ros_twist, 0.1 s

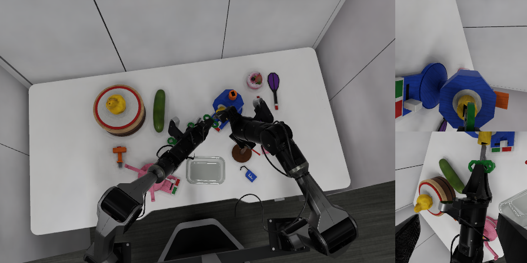R 341 -121 301, 44 43 -78, -65 -45 -61, 77. L 404 -83 134, 63 -69 -35, 23 -26 94, 6. Camera 65 2 1257, 27 -3 -96, -13 -99 0

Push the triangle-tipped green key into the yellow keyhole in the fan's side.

right_twist: {linear: {x: 0.000, y: 0.000, z: 0.000}, angular: {x: 0.00, y: 0.00, z: 0.00}}
right_gripper: {position: 0.079}
left_twist: {linear: {x: 0.013, y: -0.012, z: -0.009}, angular: {x: 0.00, y: 0.00, z: 0.00}}
left_gripper: {position: 0.000}
